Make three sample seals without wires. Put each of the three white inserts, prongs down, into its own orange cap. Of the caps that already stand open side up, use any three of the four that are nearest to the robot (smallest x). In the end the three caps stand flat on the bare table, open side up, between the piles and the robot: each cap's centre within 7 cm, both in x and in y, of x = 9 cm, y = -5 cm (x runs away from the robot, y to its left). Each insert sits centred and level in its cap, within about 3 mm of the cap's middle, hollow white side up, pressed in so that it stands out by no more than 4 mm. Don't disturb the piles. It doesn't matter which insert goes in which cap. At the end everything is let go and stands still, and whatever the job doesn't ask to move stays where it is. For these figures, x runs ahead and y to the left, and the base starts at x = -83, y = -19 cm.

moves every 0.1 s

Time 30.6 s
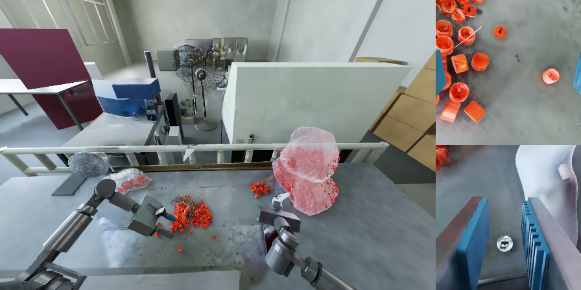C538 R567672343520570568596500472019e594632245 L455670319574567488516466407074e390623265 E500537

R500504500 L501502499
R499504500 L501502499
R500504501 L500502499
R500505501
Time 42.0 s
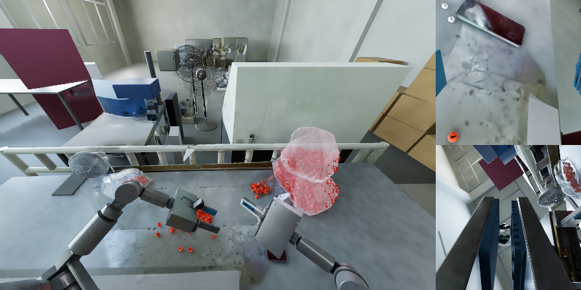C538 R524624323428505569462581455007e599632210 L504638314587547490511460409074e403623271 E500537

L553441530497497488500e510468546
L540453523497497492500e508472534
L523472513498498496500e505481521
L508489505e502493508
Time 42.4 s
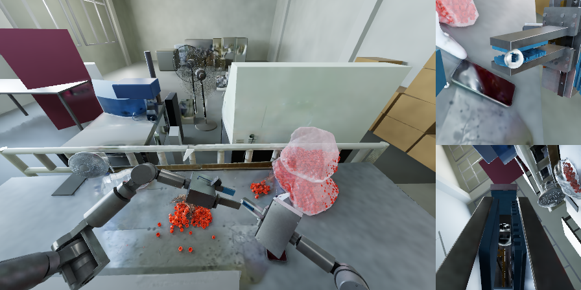C538 R524624323428505569462581455007e599632210 L518621322592537492510456411074e407613283 E500537

L501498500
hold
hold
hold
L502501499500500500460
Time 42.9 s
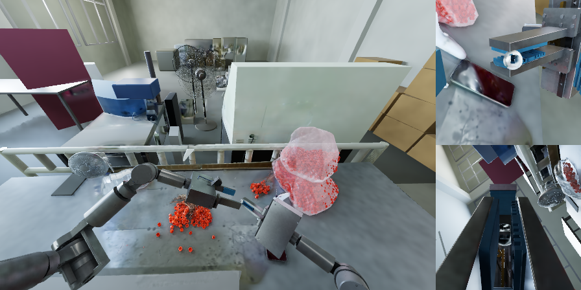C538 R524624323428505569462581455007e599632210 L518621322592538492510456411063e407613284 E500537

L503502499500500500460
L503502498500500500469
L503501498500500500483
L503502499500500500493
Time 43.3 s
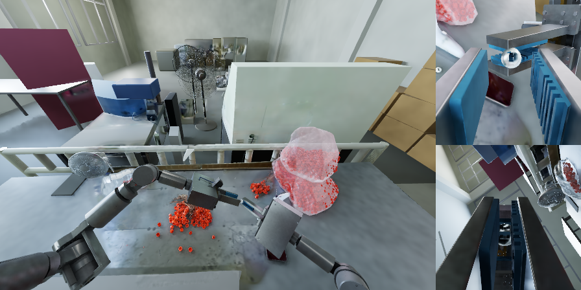C538 R524624323428505569462581455007e599632210 L519621322592538492510456411024e407613283 E500537

L504501499
L503501499
L503501500
L503502500
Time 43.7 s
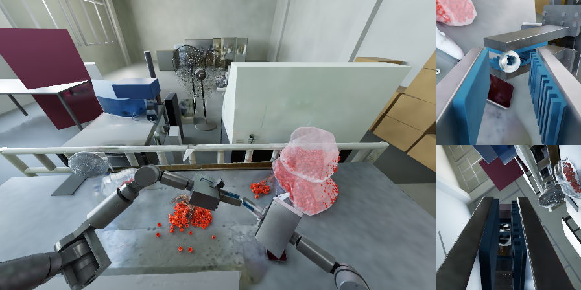C538 R524624323428505569462581455007e599632210 L520622321592538492510456411022e408613283 E500537

L503501500
hold
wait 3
L501501500
L503502500
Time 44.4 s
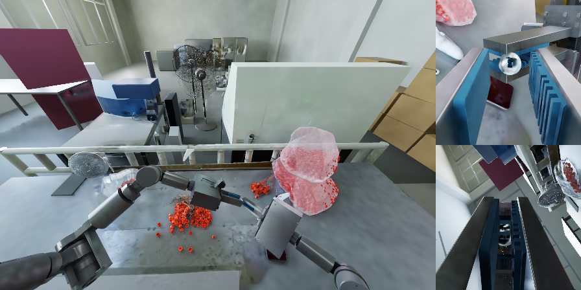C538 R524624323428505569462581455007e599632210 L521622321592538492510455411022e409614283 E500537

L503501499
L504501499
L504502500
L503501500
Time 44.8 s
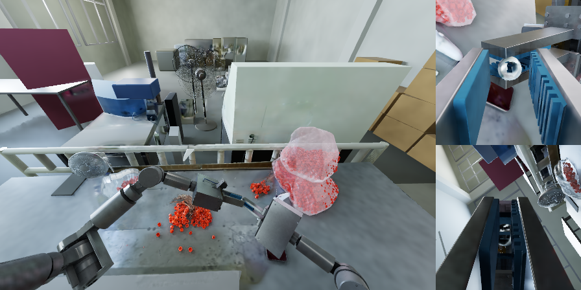C538 R524624323428505569462581455007e599632210 L523623321592538492510455411022e410614283 E500537

L501500500500500500484
L500500500500500500484
hold
hold
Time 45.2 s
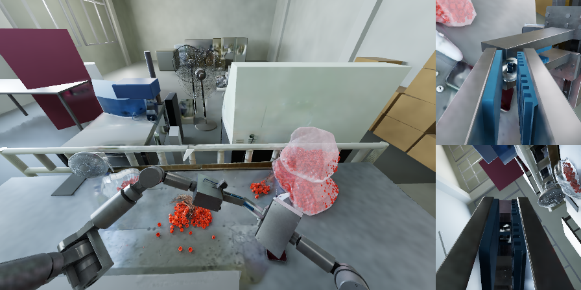C538 R524624323428505569462581455007e599632210 L523623321592538492510456411008e410614283 E500537

hold
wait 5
R500500500500500500512
R500501500500500500512
R500501500500500500505
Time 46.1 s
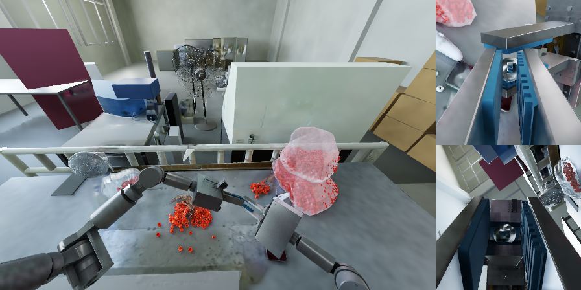C538 R524624323428505569462581455018e599632210 L523623321592538492510456411008e410613283 E500537

hold
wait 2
R503495500 L496495500
R506489500 L493490501
R511480499 L487481501
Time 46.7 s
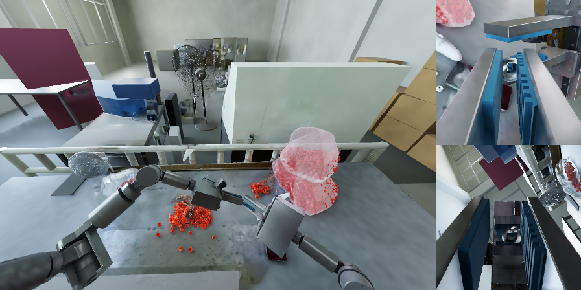C538 R526621323428505569462581455018e599632210 L521620321592538492510456411008e409613284 E500537

R515473499 L482473501
R510484500 L488483502
R503497500 L497496501
hold
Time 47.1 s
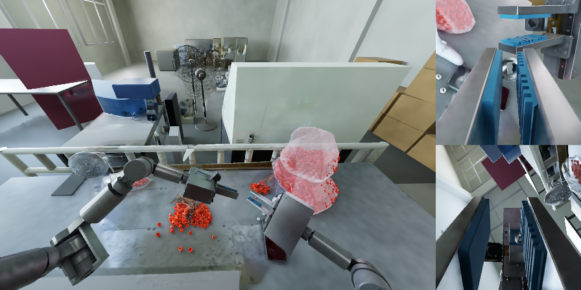C538 R529615323428504569462581455018e599632210 L517613322593537492510456411008e406611285 E500537

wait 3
L499505499501501501500e500501500
L496519494505504505500e502503498
L491537489510507511500e504506495
L484552485514510516500e505509492
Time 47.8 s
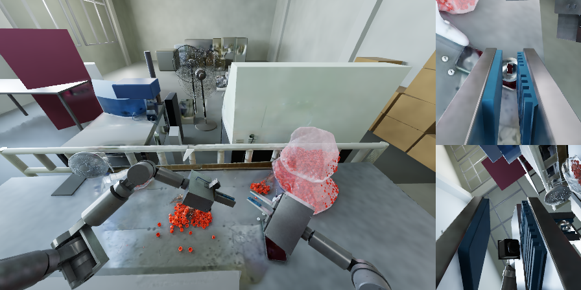C538 R529615323428504569462581455018e599632210 L514625319587549490508467406008e407613284 E500537

L476562483517513520500e506511490
L468568482518515523500e507513488
L460568482518517526500e508514486
L453564484518519527500e509514485
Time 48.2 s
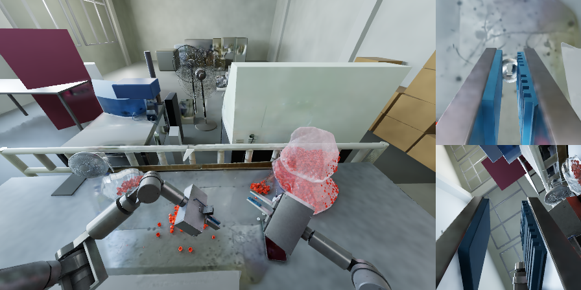C538 R529615323428504569462581455018e599632210 L499653312561579490491494401008e410618279 E500537

L448557487516520527500e509514484
L444547489514519527500e509513484
L444536490512517525500e508512483
L447527491509515523500e507511484
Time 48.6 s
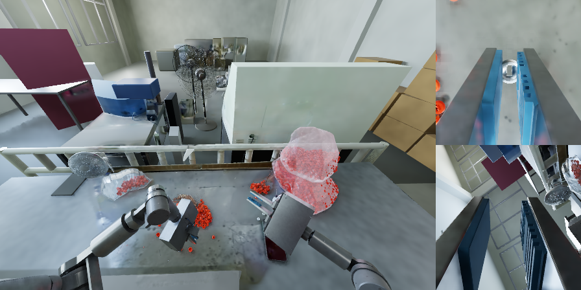C538 R529615323428504569462581455018e599632210 L475672307524597496464505407008e413623272 E500537

L453518492506513521500e507509487
L462510494504511517500e507507489
L472505495503507512500e505505491
L483502496502504507500e502503495
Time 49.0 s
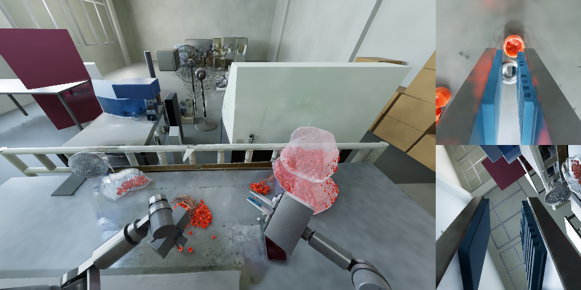C538 R529615323428504569462581455018e599632210 L461676305502600500450501413008e415626268 E500537

L494501498501502503500e501501499
hold
hold
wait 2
R497505500501499496500e500501502
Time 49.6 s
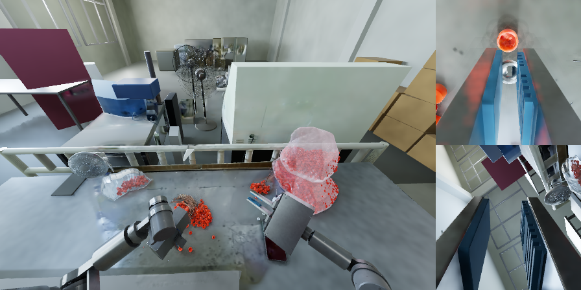C538 R529616323428505569463581455018e599632211 L460676305501600501449501414008e415626267 E500537

R492518501505497486500e504501509
R487537502511493474500e510502518
R487554504515489464500e515502525
R494566507518486455500e518500532
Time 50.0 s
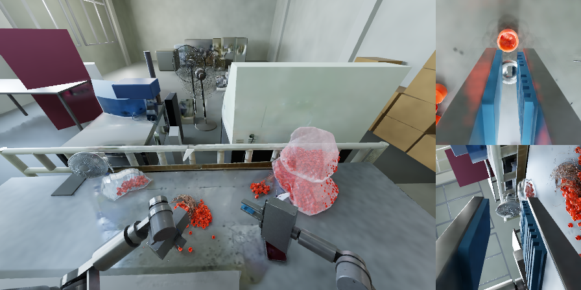C538 R524634324427526563507595469018e604632219 L460676305501600501449501414008e415626267 E500537

R507574511521484449500e520498535
R523575517523483445500e521495536
R539570524524482443500e521493536
R552559529522482445500e520491534
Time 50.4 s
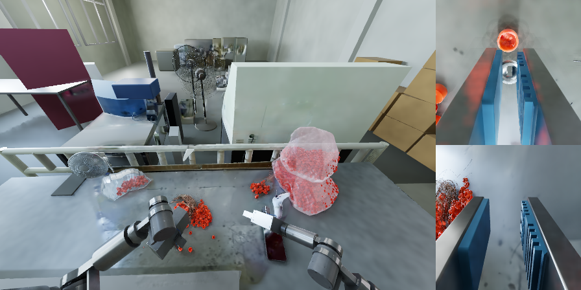C538 R536664332447560560579560509018e612630233 L460676305501600501449501414008e415626267 E500537

R559545531519484449500e518490530
R557530530515487457500e515490524
R546518525511490467500e511492518
R528508515507494481500e507495510
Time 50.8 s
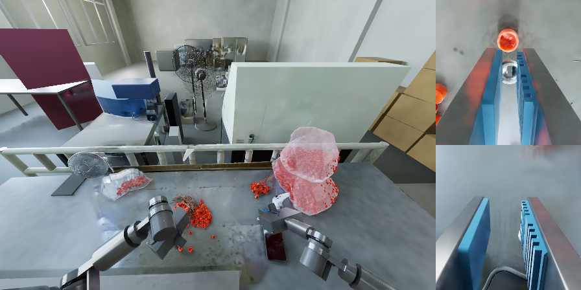C538 R556676342474570566595505532018e618627242 L460676305501600501449501414008e415626267 E500537

R511502506502498493500e503498503
R502501501
hold
hold
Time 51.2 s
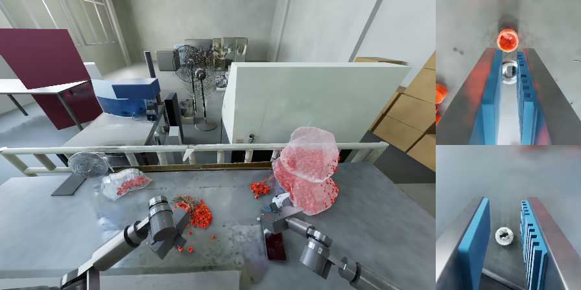C538 R559677343477571567594500533018e618626243 L460676305500600501449501414008e415626267 E500537

hold
R500501500 L501501500
R500502500 L503502499
R500502500 L504502499
R500502501 L503503499
R499502501 L503502499
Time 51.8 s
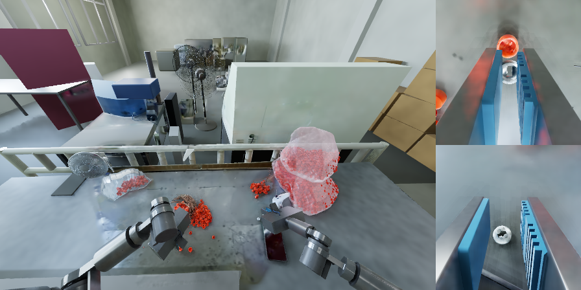C538 R559677343477571566595500533018e618626243 L461677304500600501449501414008e416626267 E500537

R499502500 L503502498
R500503500 L503503499
R500503500 L503504499
R500502500 L502503499
